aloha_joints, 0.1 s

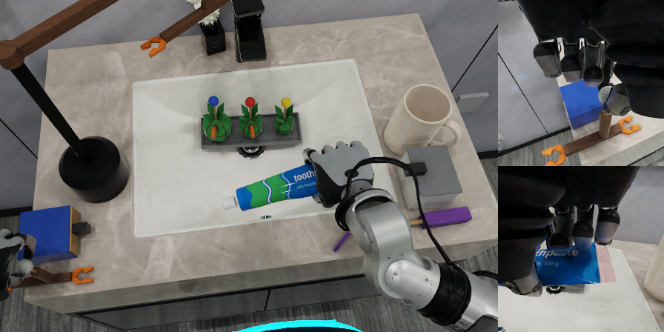R joints -34 -41 39 -32 -63 46 55, 327 -90 92, 20 11 -97, -97 -13 -21, 44, tips -13 -69 150, -13 -128 147, 6 -80 107, 19 -83 99, 33 -86 91. L joints 32 85 34 4 10 -32 -29, 230 322 94, -3 -8 -100, 98 -21 -1, 18, tips -5 78 145, -8 112 144, 7 78 106, 19 80 98, 33 85 91. Camera 76 30 669, 44 -4 -90, -8 -100 0
[0.564, 1.486, 0.599, 0.075, 0.182, -0.564, -0.510, 0.22, -0.005, 0.078, 0.145, -0.008, 0.112, 0.144, 0.007, 0.078, 0.106, 0.019, 0.080, 0.098, 0.033, 0.085, 0.091, -0.589, -0.709, 0.677, -0.557, -1.103, 0.806, 0.957, 0.54, -0.013, -0.069, 0.150, -0.013, -0.128, 0.147, 0.006, -0.080, 0.107, 0.019, -0.083, 0.099, 0.033, -0.086, 0.091]

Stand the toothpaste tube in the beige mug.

[0.556, 1.490, 0.585, 0.078, 0.183, -0.560, -0.501, 0.05, -0.005, 0.078, 0.145, -0.008, 0.112, 0.144, 0.007, 0.078, 0.106, 0.019, 0.080, 0.098, 0.033, 0.085, 0.091, -0.707, -0.958, 0.502, -0.506, -0.909, 0.533, 0.900, 0.29, -0.013, -0.069, 0.150, -0.013, -0.128, 0.147, 0.006, -0.080, 0.107, 0.019, -0.083, 0.099, 0.033, -0.086, 0.091]
